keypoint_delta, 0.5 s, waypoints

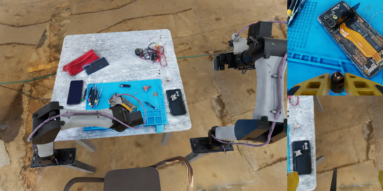R 365 576 468, -4 88 47, 100 1 6, 94. L -142 818 340, -21 77 60, 96 5 27, 16. Camera 896, -1 88 48, 100 1 0

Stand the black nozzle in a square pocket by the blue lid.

L594547451516424561526427573
